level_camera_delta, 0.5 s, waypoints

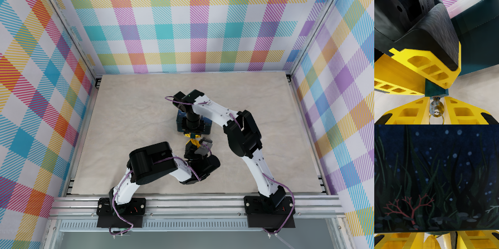R 5 901 474, -1 99 -12, 99 -1 -14, 24. L 6 911 445, -13 20 97, 84 54 0, 13. Camera 966, -2 86 51, 100 3 0

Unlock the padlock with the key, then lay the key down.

R499502495498500500484 L500500497503494531487
